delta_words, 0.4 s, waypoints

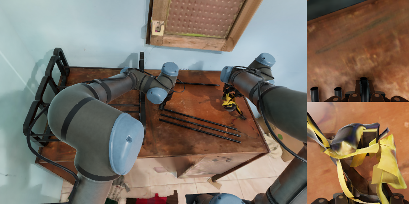R 530 786 610, -12 99 3, -96 -12 24, 45. L 133 839 537, 0 100 -1, 25 1 97, 10. Camera 856, 8 82 56, 99 -10 0

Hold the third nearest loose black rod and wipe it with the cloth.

R down 10 tipaway 0 close 39 L near 1 close 10
